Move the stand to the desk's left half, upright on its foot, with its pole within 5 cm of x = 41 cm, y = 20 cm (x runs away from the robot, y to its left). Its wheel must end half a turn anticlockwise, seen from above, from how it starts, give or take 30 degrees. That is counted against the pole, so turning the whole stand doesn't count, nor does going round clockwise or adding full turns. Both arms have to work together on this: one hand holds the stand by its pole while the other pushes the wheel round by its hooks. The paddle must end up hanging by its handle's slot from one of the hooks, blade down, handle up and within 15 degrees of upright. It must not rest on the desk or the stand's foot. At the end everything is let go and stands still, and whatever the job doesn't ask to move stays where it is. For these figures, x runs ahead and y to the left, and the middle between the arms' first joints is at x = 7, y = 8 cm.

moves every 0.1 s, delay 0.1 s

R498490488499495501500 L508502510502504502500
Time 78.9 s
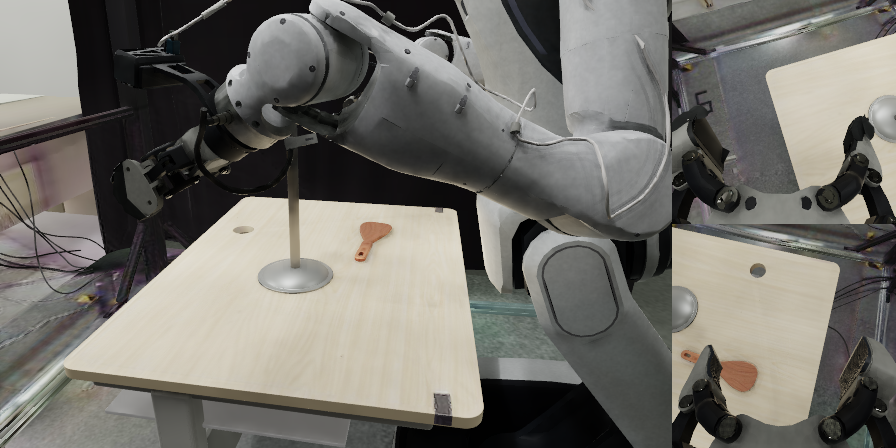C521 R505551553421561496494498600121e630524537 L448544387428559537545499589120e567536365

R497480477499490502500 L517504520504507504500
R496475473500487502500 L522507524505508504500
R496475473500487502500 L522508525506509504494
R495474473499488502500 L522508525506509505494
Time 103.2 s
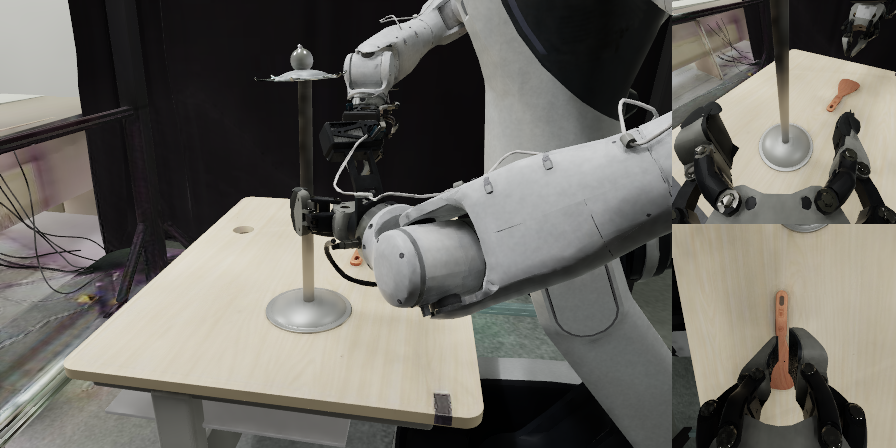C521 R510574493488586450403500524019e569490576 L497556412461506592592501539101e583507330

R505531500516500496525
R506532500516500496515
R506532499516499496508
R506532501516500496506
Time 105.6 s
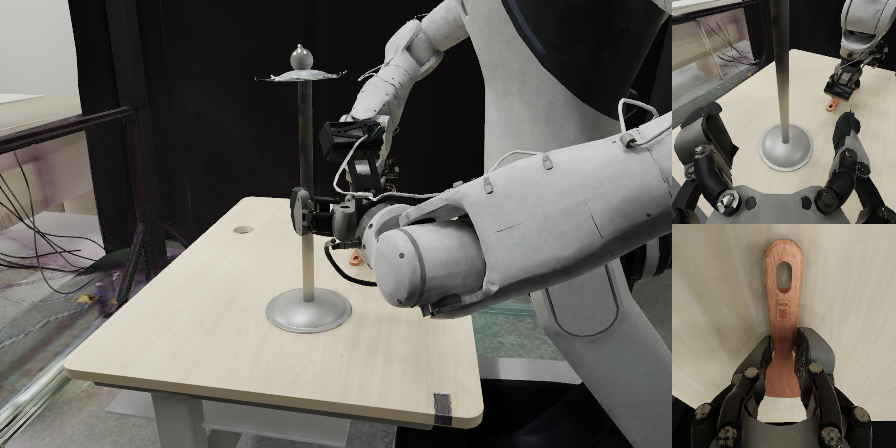C521 R513611495498600501403498526022e547510554 L497556412461506592592501539101e583507330

R502501499500499500478
R502501500500499500478
hold
hold
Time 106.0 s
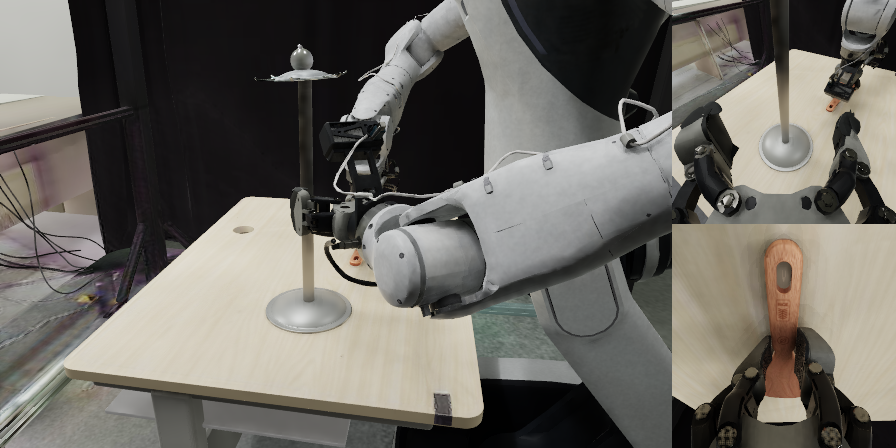C521 R513611495498600501403498525022e547510554 L497556412461506592592501539101e583507330

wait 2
R501501500500500499514
R501502500500500499509
R500502500500501500507
R497501500
R498500500500500500469
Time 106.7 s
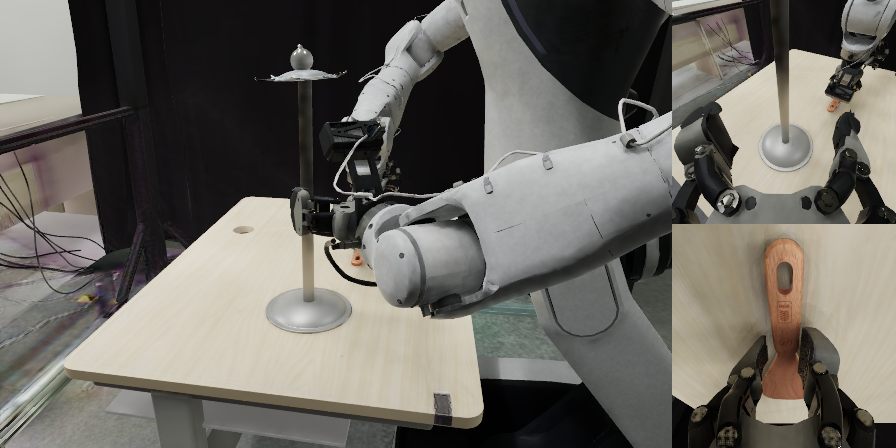C521 R514611494499600501403498525031e547510554 L497556412461506592592501539101e583507330

R498500500500500500469
R497499501500500500477
R497499501500500501477
R498500501500500501477
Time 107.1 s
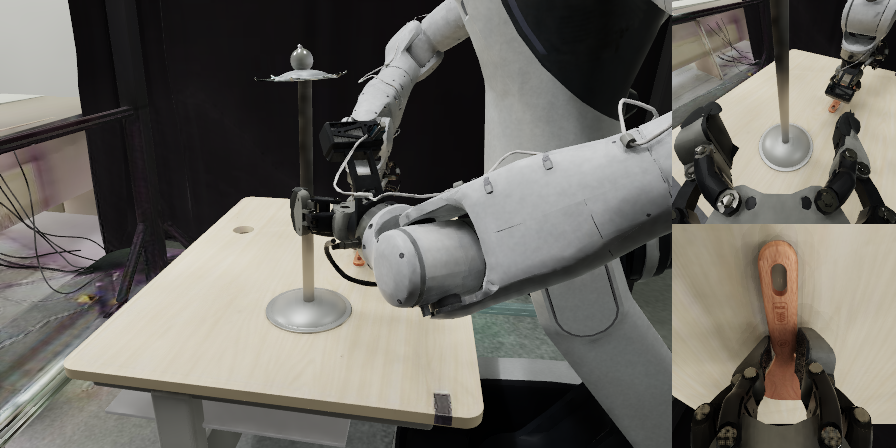C521 R514612494499600501403499525023e547510554 L497556412461506592592501539101e583507330

hold
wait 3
R499484500495500501490
R499469500490500502490
R495457500485500504490
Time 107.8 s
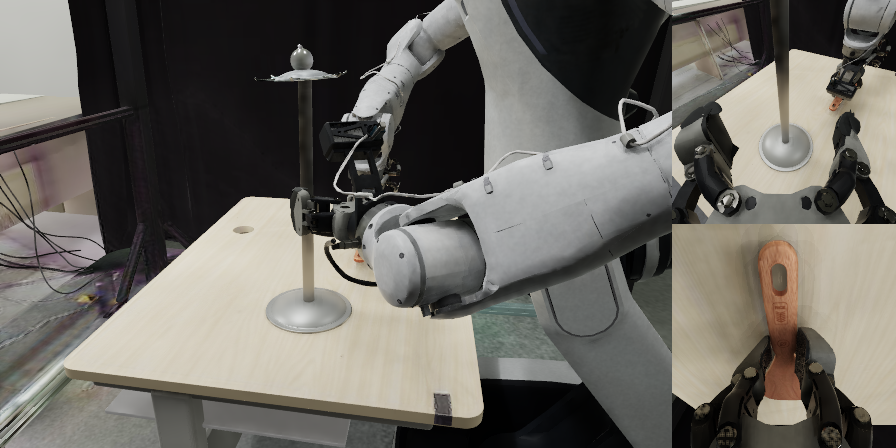C521 R514608494498600496403499525023e549508557 L497556412461506592592501539101e583507330

R494453499483500504490
R493452499482500504490
R491452497482500505490e532483523
R490454496482500505490e531487518
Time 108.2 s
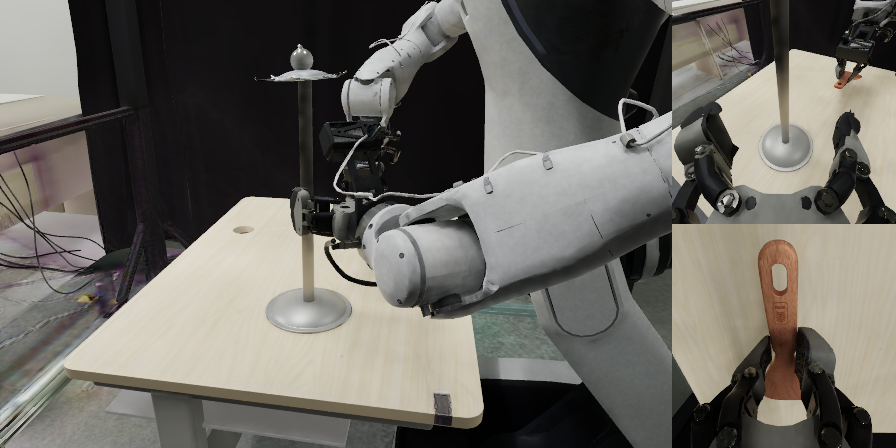C521 R513590493493596471403500524023e559499569 L497556412461506592592501539101e583507330

R491457493482500504490
R490460492482500503490
R488461491482500504490
R486463490482500505490
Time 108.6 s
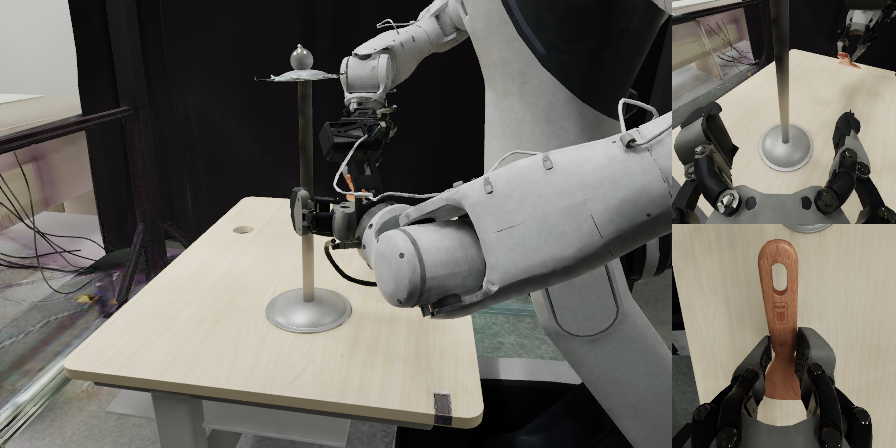C521 R509573489489584447403502524023e569494575 L497556412461506592592501539101e583507330

R486464489482500504490
R485466487482500504490
R485468486482500504490
R486470483482499503490
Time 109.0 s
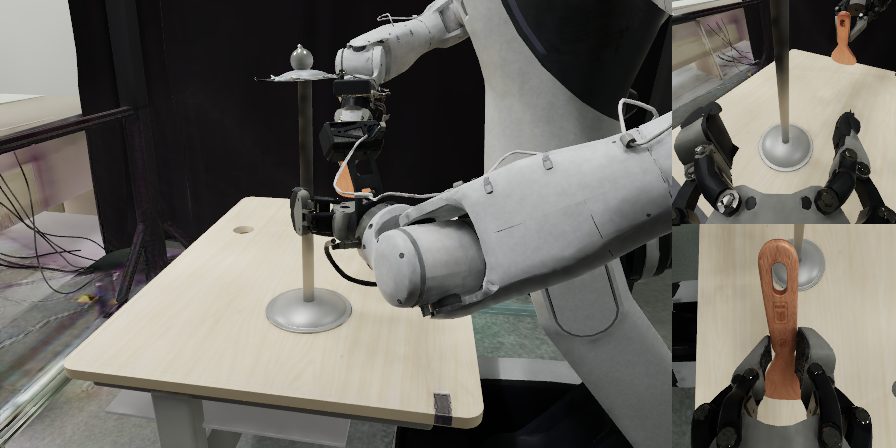C521 R503558484485565426403502522023e572492576 L497556412461506592592501539101e583507330

R486471481483499503490
R486471477482500503490e495514494
R487471476482500503490e493516493
R488473474482499503490
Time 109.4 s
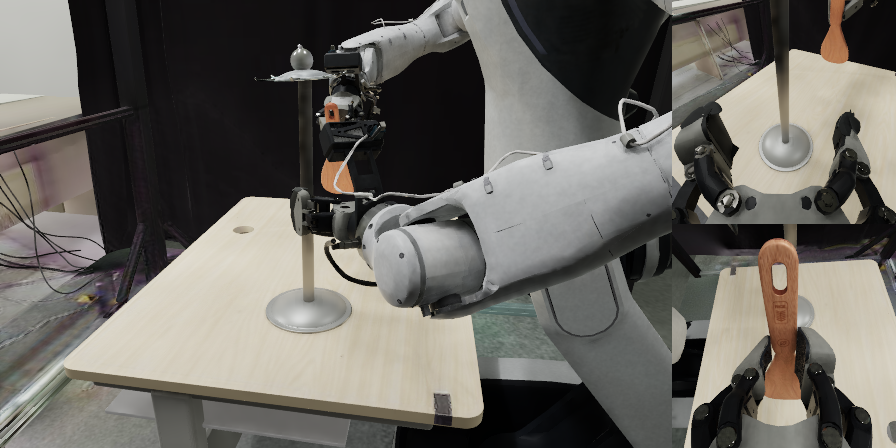C521 R498546475482543411402503521023e570495574 L497556412461506592592501539101e583507330

R488473473483499503490
R490476473485499503490
R491477473485500503490
R493480475487500502490
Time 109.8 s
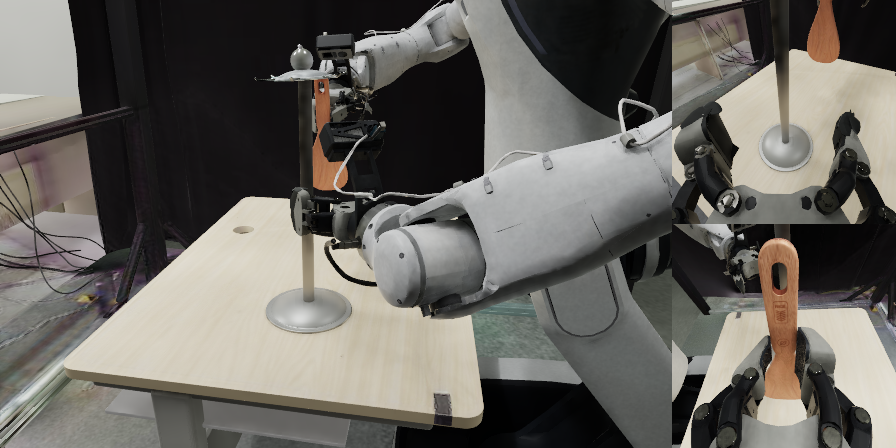C521 R493535464482520404402504519023e566501571 L497556412461506592592501539101e583507330

R495483478489499502490
R496485482491499502490
R496487484493500501490
R498493491496500500490
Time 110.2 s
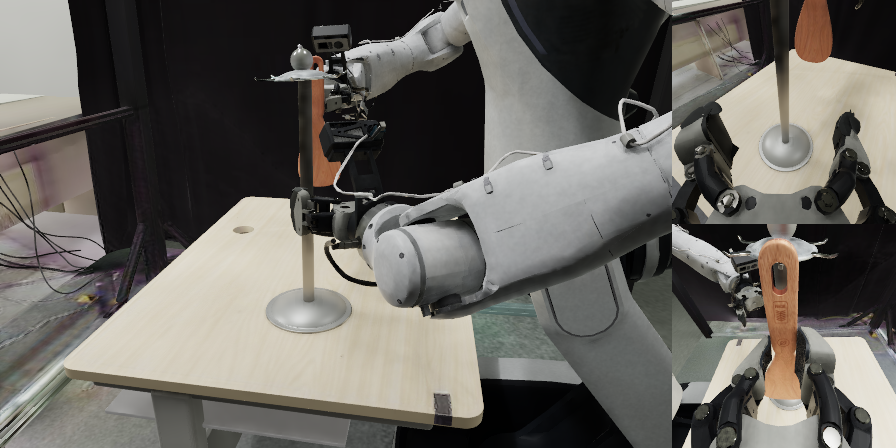C521 R490528456482505402402504518023e562505567 L497556412461506592592501539101e583507330

R500497496
hold
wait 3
R499504493
R499508486
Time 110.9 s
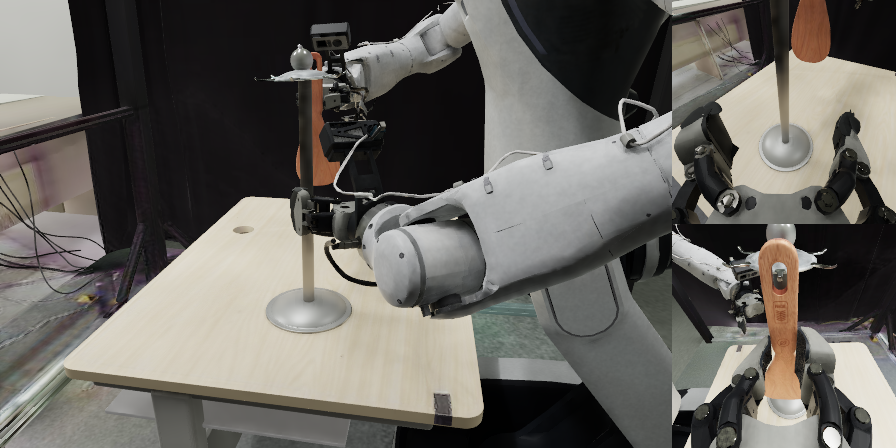C521 R490527454482502402402504518023e561506566 L497556412461506592592501539101e583507330

R500507489
R500504492
R499503492
R500503490
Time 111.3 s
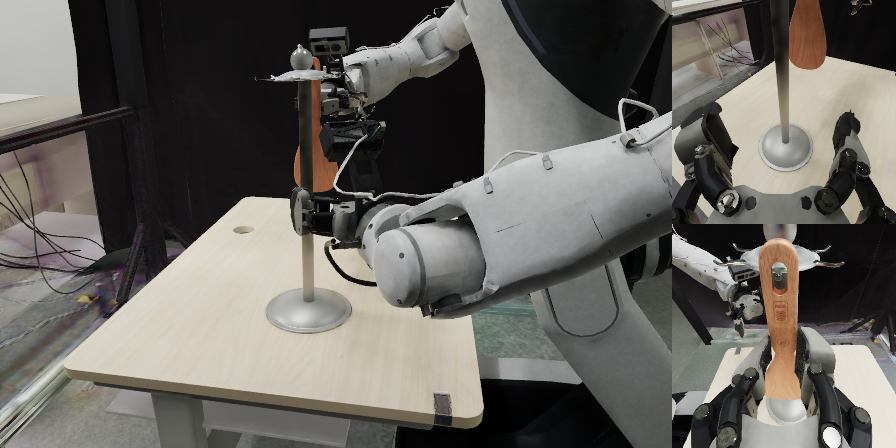C521 R489529450482502402402504518023e559508563 L497556412461506592592501539101e583507330

R500503490
R500502492
R500503494
R499503495
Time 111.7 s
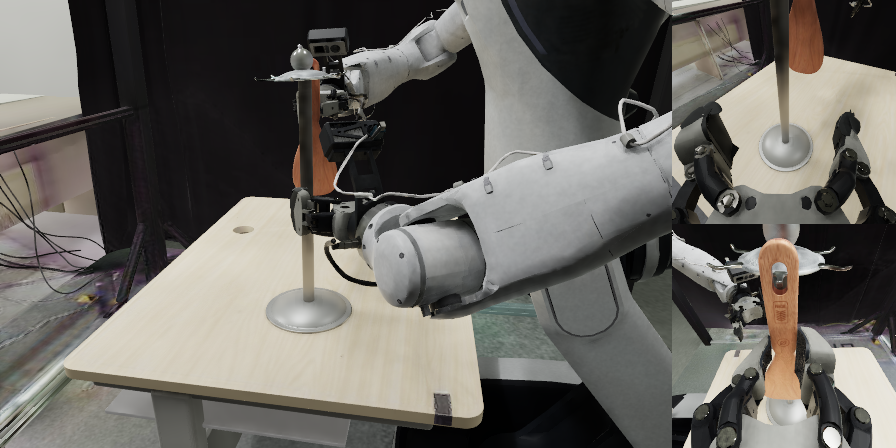C521 R489529447482502402402504518023e557510562 L497556412461506592592501539101e583507330

R500504494
R500503496
R501505498
R500507499
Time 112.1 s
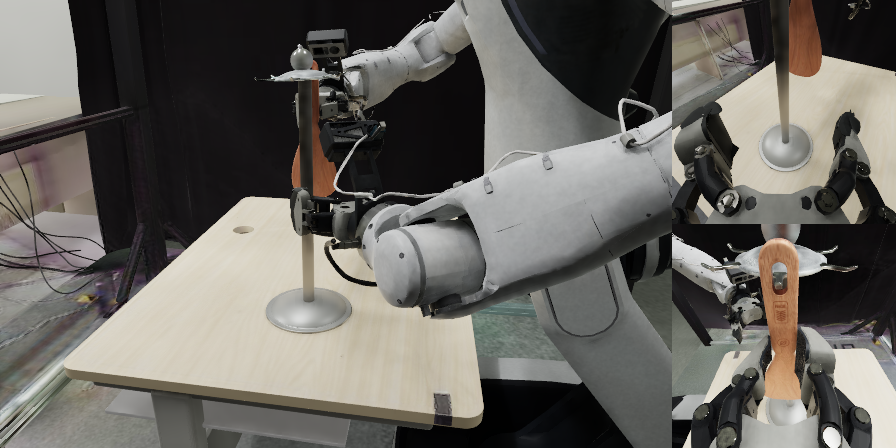C521 R489530445482502402402504518023e556510561 L497556412461506592592501539101e583507330

R501507499
R501504500
hold
hold
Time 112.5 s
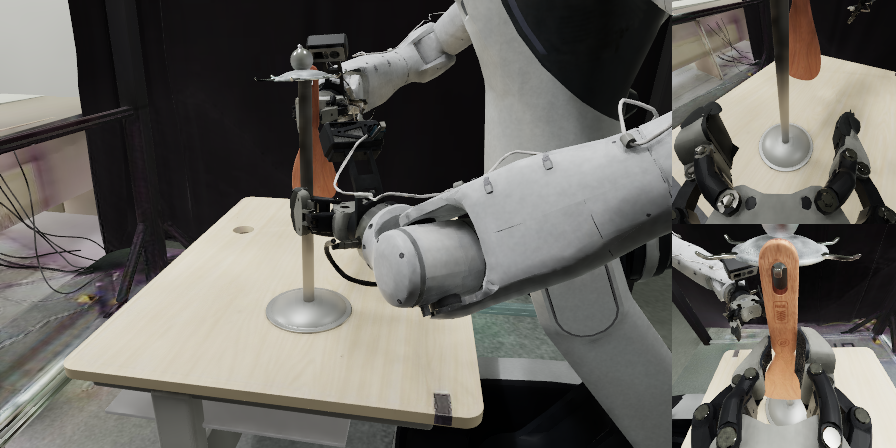C521 R489531445482502402402505518023e556511560 L497556412461506592592501539101e583507330

hold
R500500500500500500528
R500499500500500500528
R502498515500500500539
R503497527500500500522
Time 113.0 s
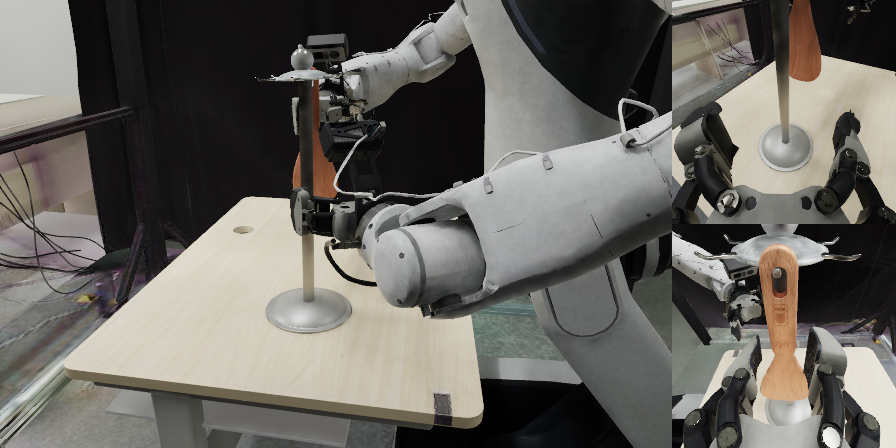C521 R489531446482502402402505518049e557511561 L497556412461506592592501539101e583507330

R501498525501501500511
R502481526500500500514
R504464532500500501513
R500474522501501502508
